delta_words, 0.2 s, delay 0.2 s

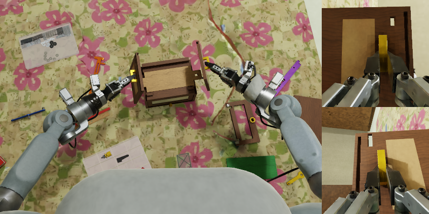R 162 974 410, -79 17 59, 23 97 4, 10. L -97 989 368, 75 22 62, 25 -97 5, 10. Camera 1200, 0 97 26, 100 0 0

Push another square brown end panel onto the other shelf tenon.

R left 3 down 1 near 2 tipaway 0 close 10 L right 1 up 2 tipaway 0 close 10
